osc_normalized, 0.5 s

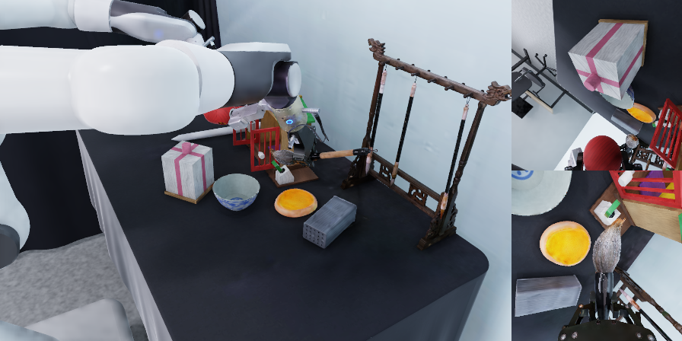R 645 -151 144, 49 20 -85, 64 58 51, 22. L 503 50 212, -4 -84 -53, 76 32 -56, 56. Camera 178 -813 621, 38 75 -54, 90 -45 0

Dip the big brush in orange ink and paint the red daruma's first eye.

[-0.015, -0.158, -0.301, 0.068, 0.075, -0.136, 0.71, 0.008, 0.053, -0.021, -0.170, 0.194, 0.234, -0.33]
